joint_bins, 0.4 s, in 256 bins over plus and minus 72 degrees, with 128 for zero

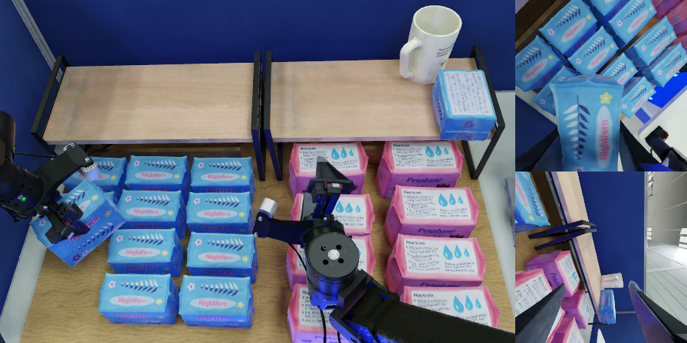R joints 48 99 52 45 42 -77, 406 -35 220, 99 11 -8, 9 -19 98, 88. L joints 17 102 101 -83 19 58, 351 348 183, 13 -29 -95, -68 -72 13, 58. Camera 5 -5 859, 54 8 -83, 5 -100 -6

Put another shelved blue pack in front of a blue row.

95 114 121 115 101 185 255 139 133 118 137 119 195 48
